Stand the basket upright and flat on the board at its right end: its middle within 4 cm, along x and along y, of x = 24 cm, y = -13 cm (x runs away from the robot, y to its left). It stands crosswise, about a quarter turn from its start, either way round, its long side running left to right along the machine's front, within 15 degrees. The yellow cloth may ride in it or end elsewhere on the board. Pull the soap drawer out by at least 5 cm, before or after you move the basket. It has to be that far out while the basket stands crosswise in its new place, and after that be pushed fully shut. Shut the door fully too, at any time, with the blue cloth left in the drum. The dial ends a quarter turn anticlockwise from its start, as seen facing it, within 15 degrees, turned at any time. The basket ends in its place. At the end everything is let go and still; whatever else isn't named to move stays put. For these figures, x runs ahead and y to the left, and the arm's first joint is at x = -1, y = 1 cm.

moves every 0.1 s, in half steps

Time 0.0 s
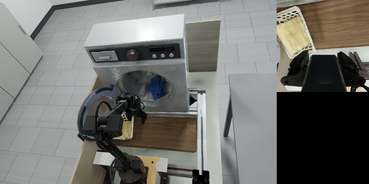C550 R453693372489599498406490532056

R486518513503488505490
R471538521505478510490
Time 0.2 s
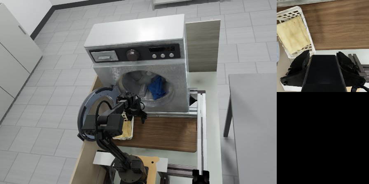C550 R452694373488599500404488525050

R466546523504478509485
R465542519502480509490
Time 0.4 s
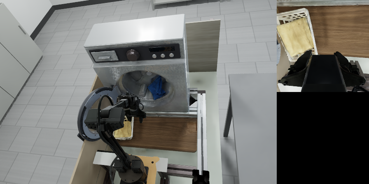C550 R449699376485599500403485517041

R469536514502484509495
R479526508498490506500
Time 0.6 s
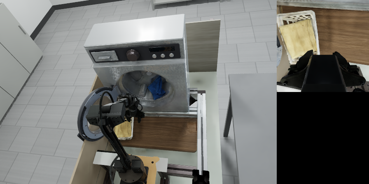C550 R447702377482598500402483511038

R484524504499494504492
R484522504501494504492
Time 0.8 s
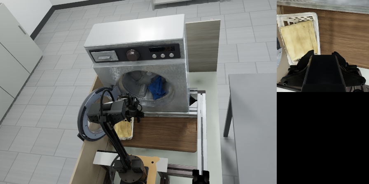C550 R446704378482598501402482508033

R485522500499494504500
R487518500
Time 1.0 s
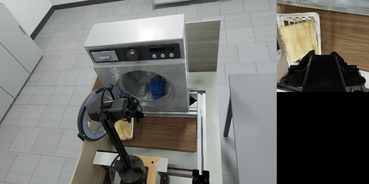C550 R445705379481598501402481506031

R487516500499498504500
R487516500499496504500
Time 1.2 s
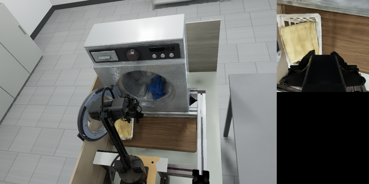C550 R444707379480598501402480504031

R487516500499496504500
R490512499
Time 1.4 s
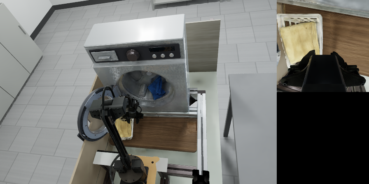C550 R444708379479598500402479503031

R492508498
R494504498
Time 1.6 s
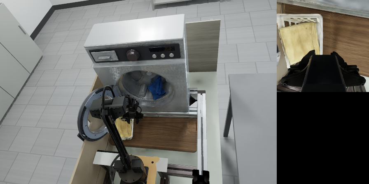C550 R444708380479598500402479502031

R494502498
R494502498
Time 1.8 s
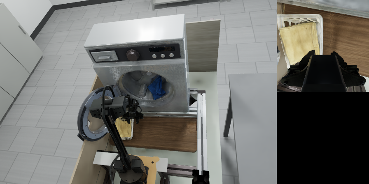C550 R444708380479598500402479502031

R495502496
R496502499
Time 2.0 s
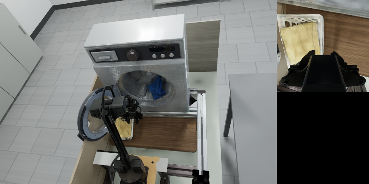C550 R443709380479598500402479503031

hold
hold
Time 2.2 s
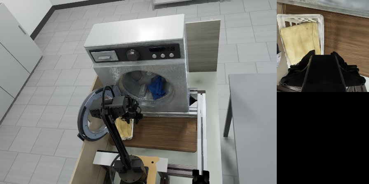C550 R443709380479598500402479503031

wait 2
R494524498
R490544497500498500500
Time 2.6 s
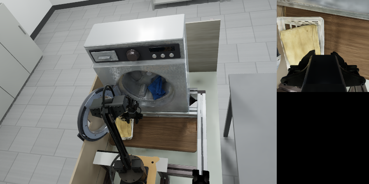C550 R442711381478598502402478503031

R488548492
R492532493
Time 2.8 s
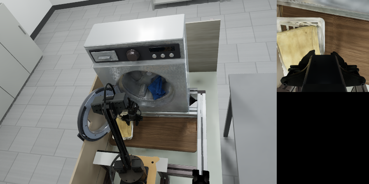C550 R441715381478598502402478502031

R495522494
R497518497
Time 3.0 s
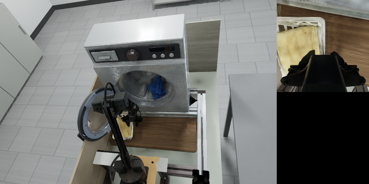C550 R441717380478598501402478502031

R499512498500500500469
R499504496500500500469
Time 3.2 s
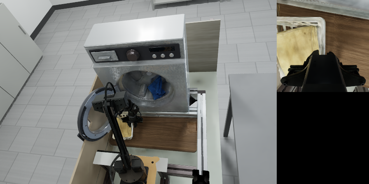C550 R440718380478598502402478502012

R501500498500500500484
R501502496498498499494
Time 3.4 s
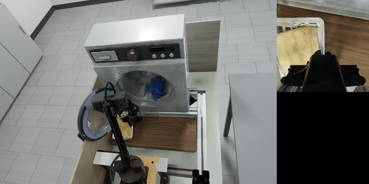C550 R440718381478598502402478502007

R501502496498498499494
R499500498500500500494
R506480493
R516460488
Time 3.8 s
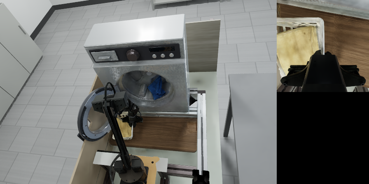C550 R441717380478598501402478501007

R513468491
R506484502
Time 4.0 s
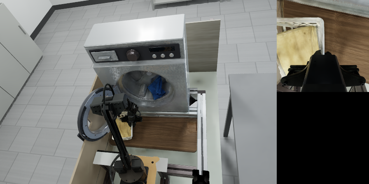C550 R441714379478598502402479499007

R506494502
R504496499
R504496499
R504496501
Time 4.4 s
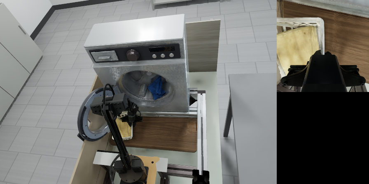C550 R441714379478598502402478500007

R502496499
hold
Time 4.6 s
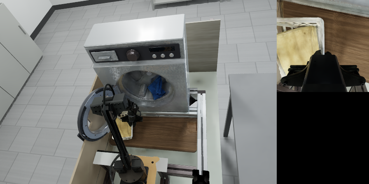C550 R441714379478598502402478500007

hold
hold
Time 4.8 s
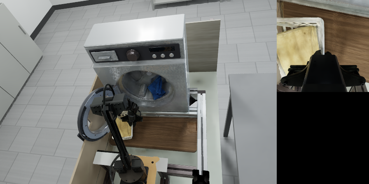C550 R441714379478598502402478501007

hold
R528500489500516500494
R554500478500532500494
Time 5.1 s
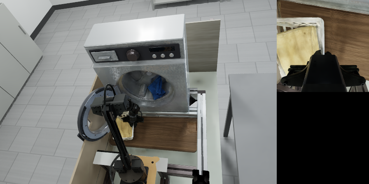C550 R444714377478598501403478506007

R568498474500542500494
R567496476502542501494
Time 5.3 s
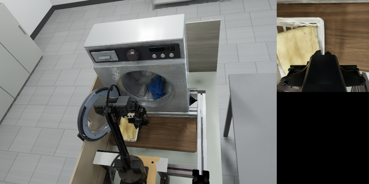C550 R451714374478597503405478521007

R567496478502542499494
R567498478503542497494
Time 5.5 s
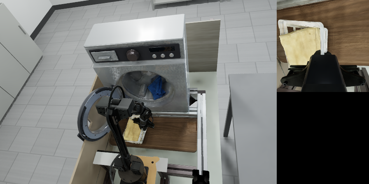C550 R457713371479597507409478534007

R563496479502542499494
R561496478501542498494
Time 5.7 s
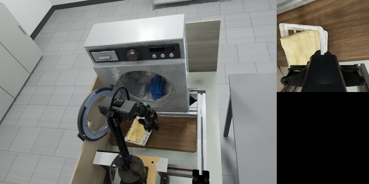C550 R463713369480597509414478546007

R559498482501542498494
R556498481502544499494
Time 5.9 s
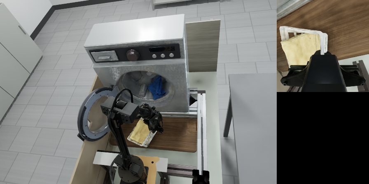C550 R468713367481597512421478558007

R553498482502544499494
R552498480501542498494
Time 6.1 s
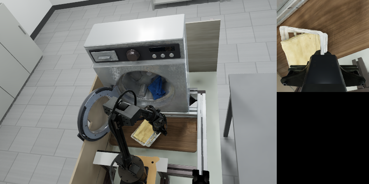C550 R473712365483597515431478569007

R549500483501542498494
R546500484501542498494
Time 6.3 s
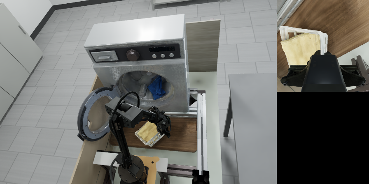C550 R477712363486598517441478578007

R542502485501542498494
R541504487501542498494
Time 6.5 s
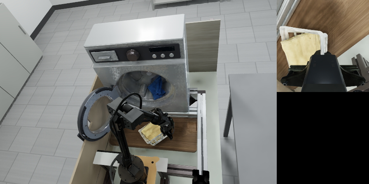C550 R481712362488598519453478586007

R539504488501542498494
R536506492501542498494
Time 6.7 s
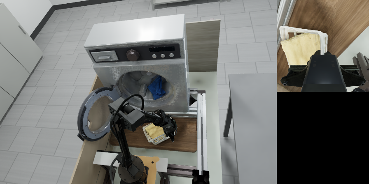C550 R485712361492598521466478592007

R529508492501540498494
R529508492501540498494
